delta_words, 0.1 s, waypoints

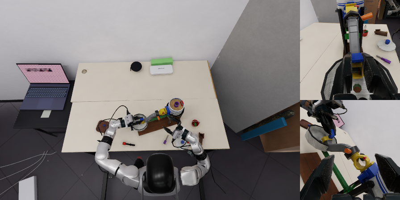R 91 877 274, -84 2 54, 39 -68 63, 69. L -68 929 312, 93 21 29, 28 7 -96, 16. Camera 1116, -1 90 44, 100 1 0

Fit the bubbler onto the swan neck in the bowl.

R up 1 tipaway 0 open 1 L right 1 down 2 tipaway 0 close 15
